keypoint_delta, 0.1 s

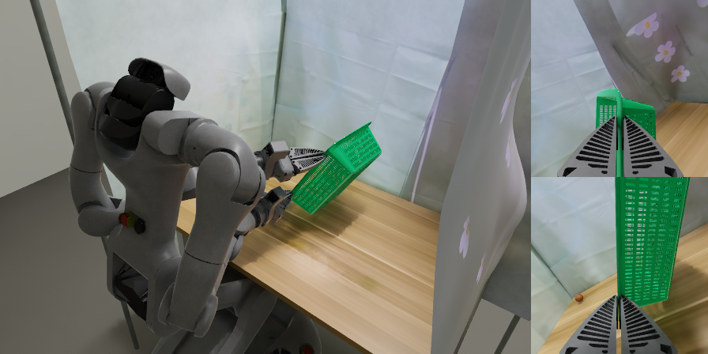R 79 849 1135, 51 26 82, 65 50 -57, 3. L 169 660 1078, 90 8 42, 34 45 -83, 8. Camera 951, 0 56 83, 100 0 0

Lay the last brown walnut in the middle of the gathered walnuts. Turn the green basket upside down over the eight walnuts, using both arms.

R497500508506501496502492500 L481489517494485516493494509
